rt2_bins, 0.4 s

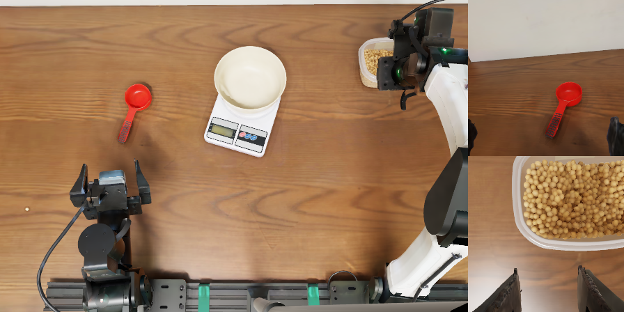R 471 -292 135, 44 -1 -90, 3 -100 3, 35. L 238 289 178, 98 18 -13, 15 -97 -17, 90. Camera 22 43 905, 32 1 -95, 1 -100 -1

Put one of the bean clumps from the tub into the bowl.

0 147 123 125 127 146 126 155 128 128 128 128 128 128 0
